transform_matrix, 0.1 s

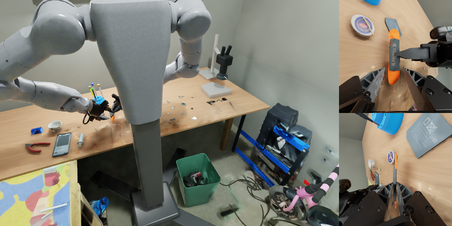R 325 124 49, -2 77 -64, 2 -64 -77, 5. L 282 137 50, 28 -61 -74, 3 -77 64, 45. Camera -628 101 707, 75 -27 -60, -34 -94 -1
right matrix: 0.999 0.025 -0.024 0.325 0.034 -0.642 0.766 0.124 0.004 -0.766 -0.643 0.049; gripper: 0.005
left matrix: 0.959 0.032 0.280 0.282 0.203 -0.765 -0.611 0.137 0.195 0.643 -0.741 0.050; gripper: 0.045

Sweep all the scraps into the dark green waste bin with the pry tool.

right matrix: 0.999 0.024 -0.024 0.325 0.033 -0.641 0.767 0.124 0.003 -0.767 -0.642 0.048; gripper: 0.000
left matrix: 0.959 0.032 0.280 0.280 0.204 -0.765 -0.611 0.140 0.195 0.644 -0.740 0.053; gripper: 0.046
